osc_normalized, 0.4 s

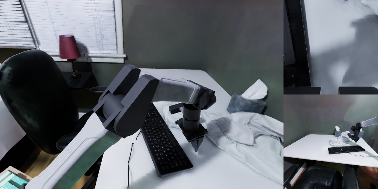R 404 -320 53, 15 -13 -98, 57 -80 20, 0. Camera -14 -252 507, 80 31 -51, 37 -93 3

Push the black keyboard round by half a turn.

[0.001, 0.000, 0.003, 0.004, -0.003, 0.000, 1.00]
